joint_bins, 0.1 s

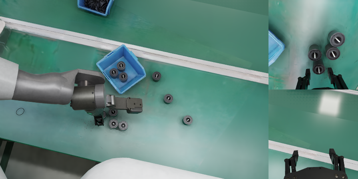R joints -7 18 22 -115 -10 54 48, 460 -339 206, 77 19 -60, 26 -96 3, 72. L joints -81 50 124 -121 -76 59 12, 243 182 47, 0 0 -100, -96 -26 0, 42. Camera 126 45 903, 25 5 -97, 21 -98 0

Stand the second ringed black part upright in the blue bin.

128 128 128 128 128 128 128 255 128 128 128 128 128 128 128 155
